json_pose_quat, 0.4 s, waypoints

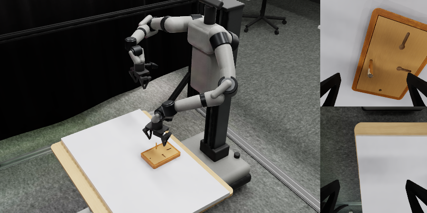R 305 -180 208, 1 3 -100, 2 100 3, 89. L 417 152 76, -1 0 -100, -33 94 0, 89. Camera 1241 1370 1292, -47 -68 -56, -82 57 0
{"right": {"position": [0.305, -0.180, 0.208], "rotation": [0.006, 0.008, 1.000, 0.016], "gripper": 0.089}, "left": {"position": [0.417, 0.152, 0.076], "rotation": [0.004, 0.167, -0.986, 0.001], "gripper": 0.089}}

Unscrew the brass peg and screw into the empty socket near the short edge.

{"left": {"position": [0.420, 0.148, 0.046], "rotation": [0.001, 0.169, -0.986, 0.000]}}
